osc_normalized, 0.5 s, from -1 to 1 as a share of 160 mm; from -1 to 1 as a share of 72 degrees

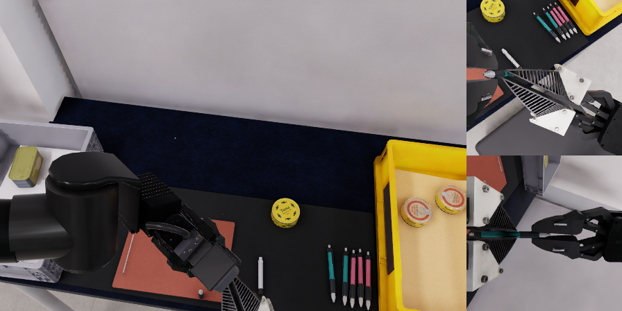R 398 23 218, 87 49 -3, 47 -81 35, 10. L 408 50 266, 2 -38 -92, -80 55 -24, 13. Camera 167 -16 1001, 54 9 -83, 16 -99 0

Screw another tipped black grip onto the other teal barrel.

[0.001, 0.002, 0.002, 0.000, 0.000, 0.000, 1.00, 0.000, -0.007, -0.023, 0.009, -0.209, -0.494, 1.00]
